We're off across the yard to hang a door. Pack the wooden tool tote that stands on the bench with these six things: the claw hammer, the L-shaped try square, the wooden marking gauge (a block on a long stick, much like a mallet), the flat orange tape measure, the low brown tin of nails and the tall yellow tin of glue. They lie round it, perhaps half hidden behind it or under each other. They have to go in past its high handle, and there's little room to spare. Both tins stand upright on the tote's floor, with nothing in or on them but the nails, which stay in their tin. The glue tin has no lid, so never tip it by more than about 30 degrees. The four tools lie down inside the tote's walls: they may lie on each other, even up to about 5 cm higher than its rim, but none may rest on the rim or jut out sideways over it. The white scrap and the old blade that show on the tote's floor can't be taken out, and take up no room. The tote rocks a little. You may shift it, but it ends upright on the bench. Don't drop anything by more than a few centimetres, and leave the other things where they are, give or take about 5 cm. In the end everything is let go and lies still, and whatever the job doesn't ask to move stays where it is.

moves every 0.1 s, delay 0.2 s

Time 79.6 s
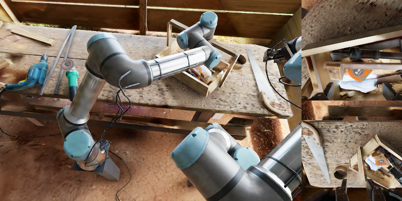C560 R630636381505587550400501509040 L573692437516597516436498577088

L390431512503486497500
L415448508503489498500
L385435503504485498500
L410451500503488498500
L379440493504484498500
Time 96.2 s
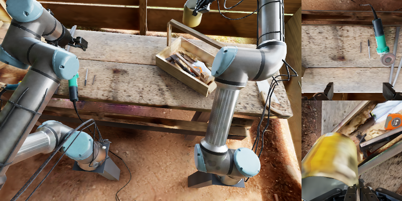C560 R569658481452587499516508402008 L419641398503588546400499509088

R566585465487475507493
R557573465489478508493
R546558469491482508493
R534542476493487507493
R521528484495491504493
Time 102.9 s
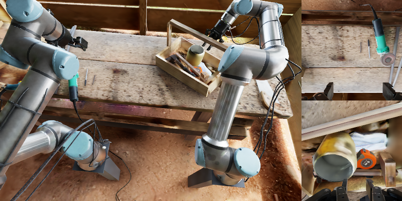C560 R598700467452582469552497414038 L419641398503588546400499509088

R631549548505530489500
R601538535504523492500
R636549538505530490500
R606538527504523492500
R601536522504522493500
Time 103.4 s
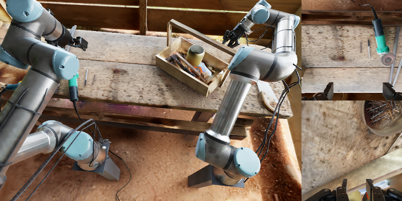C560 R635714481455588487524498403038 L419641398503588546400499509088

R570525514502515495500
R545517508501510497500
R525511504500506498500
R513507502
R506505501
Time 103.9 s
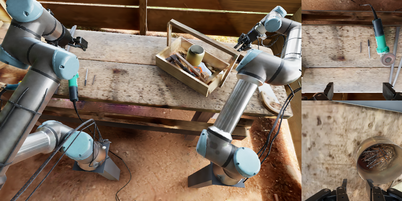C560 R659722485459591497506500400038 L419641398503588546400499509088

R503503501
R501503500
hold
hold
hold
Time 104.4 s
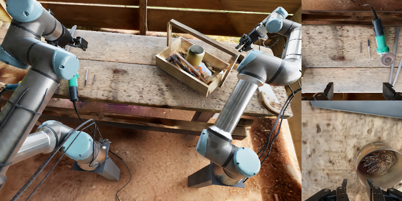C560 R660723485459591498505500400038 L419641398503588546400499509088

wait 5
R500498501
R500498501
R501504500
R501510498
R502516497501499500500
R502521496
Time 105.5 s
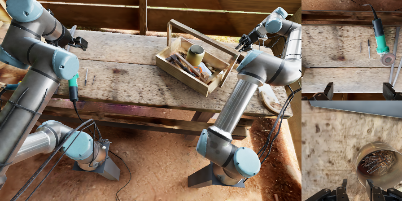C560 R660723485459591497505499400038 L419641398503588546400499509088

R502518496
R502519497
R501520498
R501521499
R501522499
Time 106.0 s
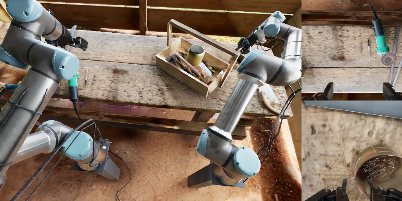C560 R660729484459591498506500400038 L419641398503588546400499509088

R501519499500500501488
R501516499500500501488
R501512499500500501476
R501508499500500500477
R501506499499500500474
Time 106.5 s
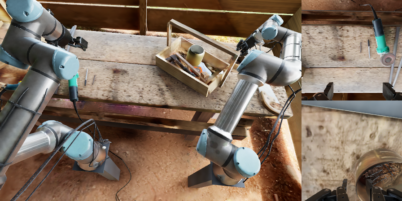C560 R660734484459591498506501400026 L419641398503588546400499509088

R501505499499500500475
R501503499499500500486
R501501500500501500486
R500499500500501500494
R500498500500501500494
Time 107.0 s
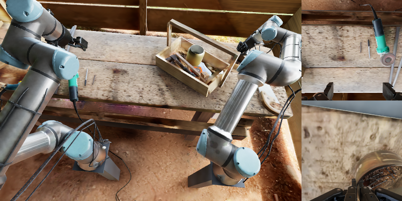C560 R660735484459591498506500400007 L419641398503588546400499509088

R500492500500500500494
R500486500
R500480499
R500475500
R500472500
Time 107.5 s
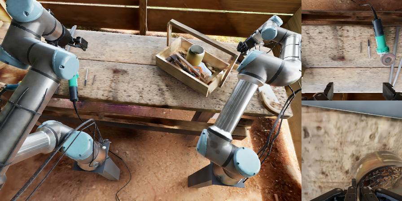C560 R660734484459591497506500400006 L419641398503588546400499509088

R500471501
R500476501
R498476500
R497476499
R495474498
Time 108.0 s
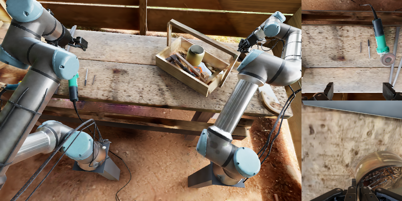C560 R660727484459591497506500400006 L419641398503588546400499509088

R495476498
R493476497
R491476497
R489476496
R487476495
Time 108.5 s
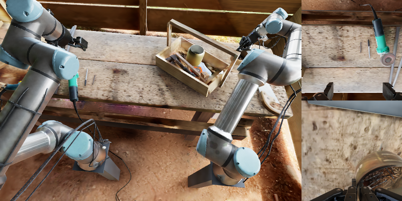C560 R659721483459591497506500400006 L419641398503588546400499509088

R487476494
R489480495
R488480495
R487481494
R485480494
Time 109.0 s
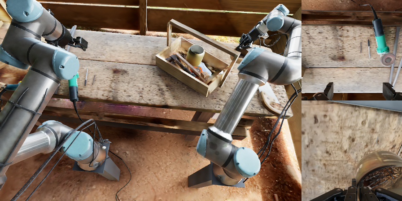C560 R656716481459591497506500400006 L419641398503588546400499509088

R486481494
R489485496
R493489497
R496492499
R497494500
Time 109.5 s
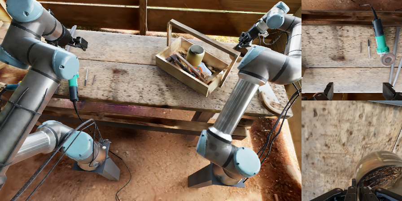C560 R652712480459591497506500400006 L419641398503588546400499509088

R498495500
R498496500
R499496500
R499497500
hold
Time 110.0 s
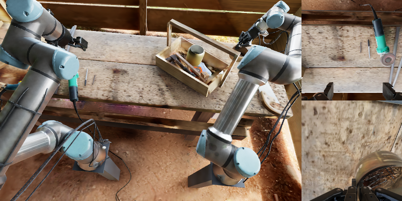C560 R651711480459591497506500400006 L419641398503588546400499509088

hold
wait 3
R489501497499498500494
R461499487499492500494
R423497472498483499494
R388495453497475499494
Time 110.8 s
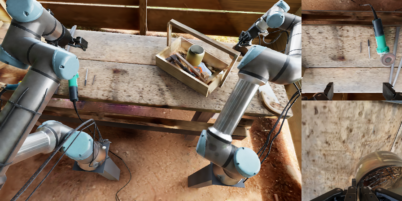C560 R650710479459591497507500400006 L419641398503588546400499509088

R403496458497478499494
R393496445497475499494
R398498440497475499494
R412499444498478499494
R437499457498484499494
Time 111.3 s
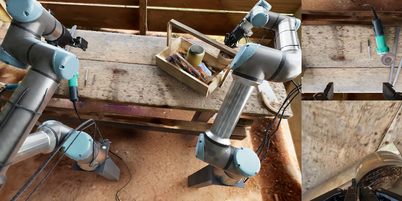C560 R620709468462591485529497404006 L419641398503588546400499509088

R461500472499490500494
R480500485499494500494
R491500492
R496500496
R499500498
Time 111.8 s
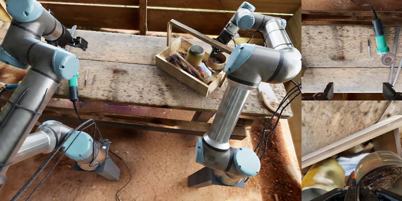C560 R604709458464591479542496409006 L419641398503588546400499509088

hold
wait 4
R501506501
R500512501
R500518501
R500524500
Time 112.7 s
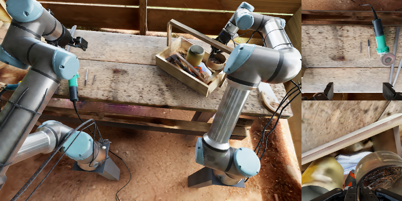C560 R603709458465591479543496410006 L419641398503588546400499509088

R500526500
R500527500
R500527500500501499494
R500525500
R500525500
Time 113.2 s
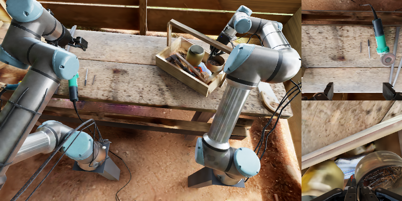C560 R603715458465591479543496410006 L419641398503588546400499509088

R500525499
R499526499
R499526499
R499527499
R499523499
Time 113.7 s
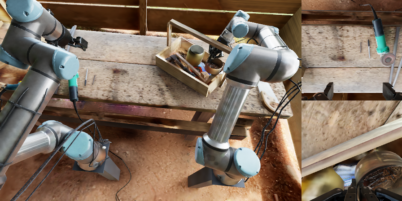C560 R604722458465592479542496410006 L419641398503588546400499509088

R499519499
R499515499
R499511499500500501520
R499508499500500501520
R499506499500500501520
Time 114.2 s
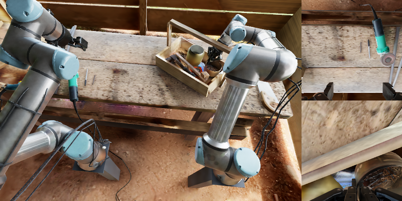C560 R604727458466592479542496410006 L419641398503588546400499509088

R500505499500500500520
R500498499499500500508
R500491499
R500485499
R500479500
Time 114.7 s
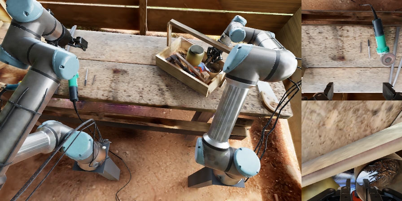C560 R603728458465591479542496410026 L419641398503588546400499509088

R500475500
R500473500
R500474500
R500474500
R500473500
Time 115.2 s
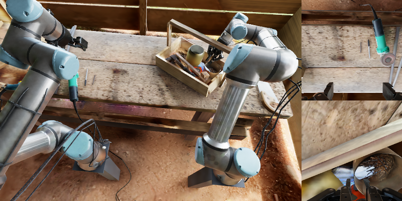C560 R603722458465591478543495410026 L419641398503588546400499509088

R500473501
R500472501
R500472501
R500472500
R500474500
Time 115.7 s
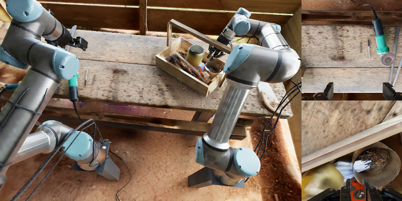C560 R603715458465591478543495410026 L419641398503588546400499509088

R500475500501500500540
R500476500501500500540
R500481500501500500540
R500486500500500500540
R500490500500500500540
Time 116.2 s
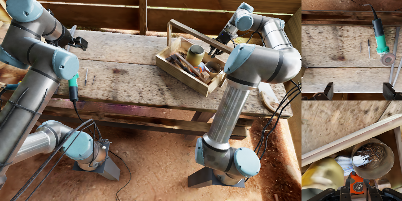C560 R603709458465591479543495410041 L419641398503588546400499509088

R500494500500500500532
R500495501500500500522
R500496501501500500520
R500497501501500500507
R500498500
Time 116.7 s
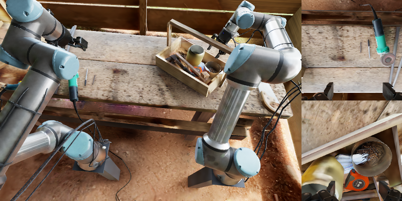C560 R603707458465591479543495410087 L419641398503588546400499509088

hold
hold
hold
hold
hold
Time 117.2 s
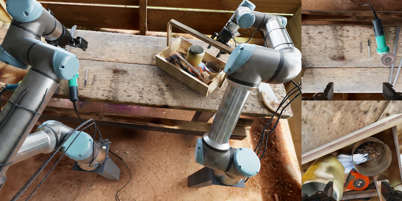C560 R603706458465591479543496410087 L419641398503588546400499509088

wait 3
R521489498
R567463490
R610437478
R600442479
R596443475
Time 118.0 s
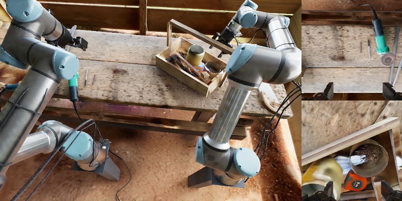C560 R612702456465591479543496410087 L419641398503588546400499509088

R564461481
R541474487
R523485492
R511492496
R506496498
